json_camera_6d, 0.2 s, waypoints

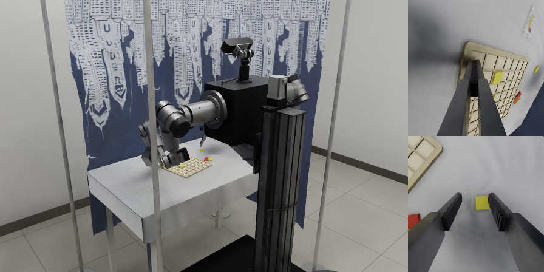R -16 45 2211, -40 84 36, 4 -38 93, 36. L -235 157 2003, 23 61 76, 36 -78 52, 0. Camera 856, 0 -94 -34
{"right": {"position": [-0.016, 0.045, 2.211], "rotation": [-0.915, -0.386, -0.119, 0.038, -0.376, 0.926], "gripper": 0.036}, "left": {"position": [-0.235, 0.157, 2.003], "rotation": [-0.903, -0.158, 0.399, 0.364, -0.776, 0.515], "gripper": 0.000}}

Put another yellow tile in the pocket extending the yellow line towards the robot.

{"right": {"position": [-0.012, 0.051, 2.226], "rotation": [-0.906, -0.407, -0.117, 0.048, -0.373, 0.926], "gripper": 0.035}, "left": {"position": [-0.235, 0.159, 2.002], "rotation": [-0.903, -0.146, 0.403, 0.361, -0.767, 0.531], "gripper": 0.000}}
